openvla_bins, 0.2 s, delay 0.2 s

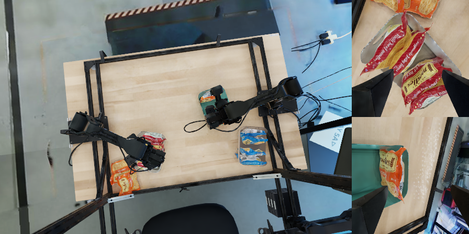R 186 -95 1290, -25 -47 85, -28 -80 -53, 79. L -154 168 1276, -5 20 98, -61 -78 13, 61. Camera 1448, 0 -15 -99

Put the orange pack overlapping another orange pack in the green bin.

128 128 128 128 128 128 255 121 133 127 114 126 132 199
